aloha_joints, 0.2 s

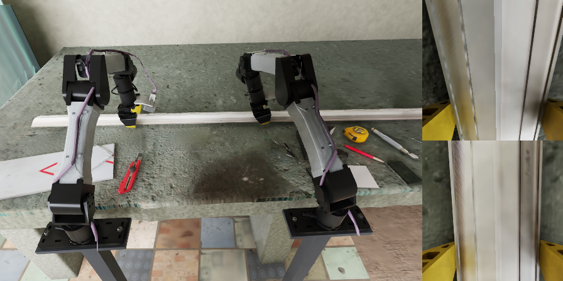R joints 14 149 132 -80 19 107, 468 -244 18, -3 -34 -94, -100 3 2, 77. L joints -4 145 125 -71 4 88, 484 268 13, -1 -7 -100, -100 3 1, 77. Camera -333 16 595, 75 -5 -65, -6 -100 0
[-0.064, 2.526, 2.188, -1.236, 0.073, 1.537, 0.82, 0.252, 2.601, 2.299, -1.394, 0.332, 1.866, 0.82]

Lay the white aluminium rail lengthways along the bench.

[-0.064, 2.526, 2.188, -1.236, 0.075, 1.536, 0.39, 0.252, 2.601, 2.299, -1.394, 0.334, 1.866, 0.38]
